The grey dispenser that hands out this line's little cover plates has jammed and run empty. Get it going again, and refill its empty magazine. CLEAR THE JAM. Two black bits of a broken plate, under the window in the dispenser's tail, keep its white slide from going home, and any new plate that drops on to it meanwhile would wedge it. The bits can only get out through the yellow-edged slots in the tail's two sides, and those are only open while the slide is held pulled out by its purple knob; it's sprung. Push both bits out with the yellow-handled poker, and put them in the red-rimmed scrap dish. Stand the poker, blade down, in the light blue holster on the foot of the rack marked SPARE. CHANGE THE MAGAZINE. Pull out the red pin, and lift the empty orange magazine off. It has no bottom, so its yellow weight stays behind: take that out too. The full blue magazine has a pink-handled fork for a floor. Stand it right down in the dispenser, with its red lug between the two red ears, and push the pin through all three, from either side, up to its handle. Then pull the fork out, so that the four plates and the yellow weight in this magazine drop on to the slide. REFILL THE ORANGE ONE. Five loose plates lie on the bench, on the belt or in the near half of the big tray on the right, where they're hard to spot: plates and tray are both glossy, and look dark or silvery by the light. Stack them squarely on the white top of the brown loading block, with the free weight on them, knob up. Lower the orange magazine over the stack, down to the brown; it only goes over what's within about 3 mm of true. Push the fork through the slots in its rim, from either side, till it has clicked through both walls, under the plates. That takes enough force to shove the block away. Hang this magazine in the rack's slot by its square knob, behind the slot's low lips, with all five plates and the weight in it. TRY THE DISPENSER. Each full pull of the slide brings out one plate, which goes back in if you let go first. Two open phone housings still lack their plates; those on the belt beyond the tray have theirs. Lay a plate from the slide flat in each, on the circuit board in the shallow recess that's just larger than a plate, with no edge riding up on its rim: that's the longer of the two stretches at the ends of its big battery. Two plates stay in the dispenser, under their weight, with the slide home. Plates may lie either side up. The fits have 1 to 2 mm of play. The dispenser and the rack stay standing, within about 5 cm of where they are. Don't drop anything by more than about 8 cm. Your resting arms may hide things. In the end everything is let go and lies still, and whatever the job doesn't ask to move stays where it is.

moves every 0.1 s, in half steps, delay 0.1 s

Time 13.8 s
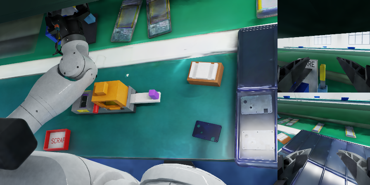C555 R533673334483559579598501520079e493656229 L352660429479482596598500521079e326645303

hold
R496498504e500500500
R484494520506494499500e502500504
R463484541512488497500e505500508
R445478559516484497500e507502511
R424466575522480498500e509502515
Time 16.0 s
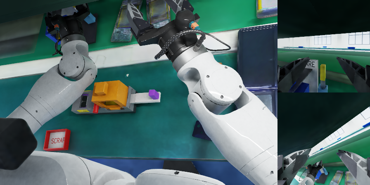C555 R438630372458472587565558549079e505654248 L352660429479482596598500521079e326645303

R446584477457500532500e513492515
R451590470456500526500e513492513
R459588465458500520500e511492511
R465582465461500513500e511494509
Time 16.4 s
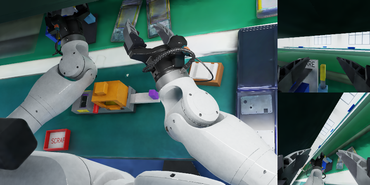C555 R428648368464493593549583525079e508653251 L352660429479482596598500521079e326645303

R471570466469500509500e509494507
R480550474476500506500e507496505
R488530483486500503500e504498502
R495508492e502498502
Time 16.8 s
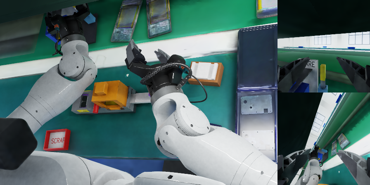C555 R424660362465510593544590507079e509652252 L352660429479482596598500521079e326645303

hold
hold
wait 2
R486502501499498506500e497502510
R452504506498492520500e487510535
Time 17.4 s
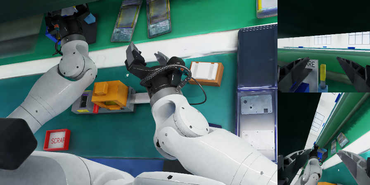C555 R423661361465511593543590506079e509652254 L352660429479482596598500521079e326645303

R413506514497488532500e474516565
R393508515495488535500e464514590
R391510516495488531500e460506598
R411510514498488520500e466498587
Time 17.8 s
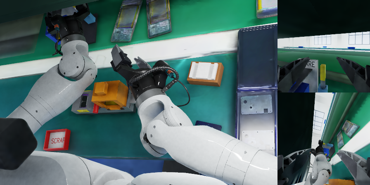C555 R406663363457506590521598504079e504654265 L352660429479482596598500521079e326645303

R445506509501492510500e477496558
R476502506e490496527
R492500503
hold
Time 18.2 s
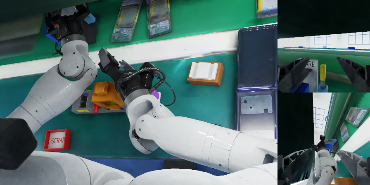C555 R397664365453503588513599504079e500654276 L352660429479482596598500521079e326645303

hold
hold
R500500500500500500460 L500506504500498500483
R500500500500500500460 L499512510500498500483
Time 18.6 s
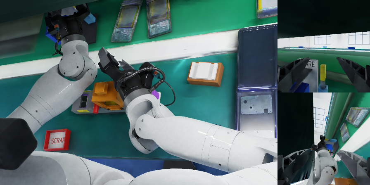C555 R397664365452503588513599504073e500654276 L352660429479482596598500522075e326645303

R500500500500500500460 L497516512500500500473
R500500500500500500460 L497516512500500500482
R500500500500500500466 L497516512498500500475
R500500500500500500483 L499516512498500500483
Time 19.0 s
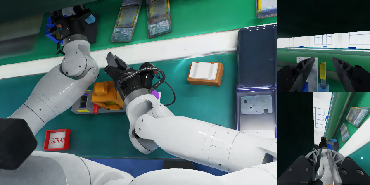C555 R397664365452503588513599504008e500654276 L351663431478483596598501522043e329646304

L497518514500500500489
Re495506488 L499524516
Re495508488 L497524514
R496510500 L499512508
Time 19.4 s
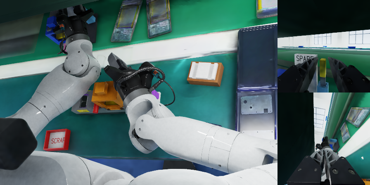C555 R397664365452503588513599504000e500654275 L351667434479483596598501522029e331647306

R490518501 L500504504
R488522501 L500500502500500500471
R492524499 L502500502500500500471
R496522498 L502500500500500500483
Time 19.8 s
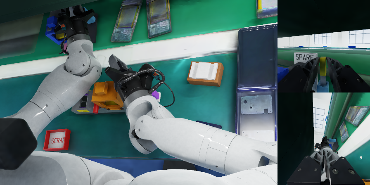C555 R395667366453503588513599504000e498655275 L350668435479483596598501522018e332647306

R496522498 L502500500500500500483
R498518498 L500500500500500500483
R498516498
R498510498 L500488500
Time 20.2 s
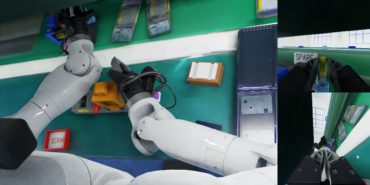C555 R395671366453503588513599504000e497656274 L350668435479483596598501522018e332647306

R498504498 L500476500
R498502496 L500468500
R498502496 L498468500
L498470500
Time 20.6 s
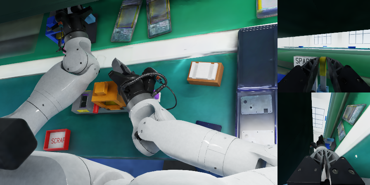C555 R395672365453503588513599504000e496656274 L351664435479483596598501522018e330646306

L498472500
L500474500
L498476500
L498478500
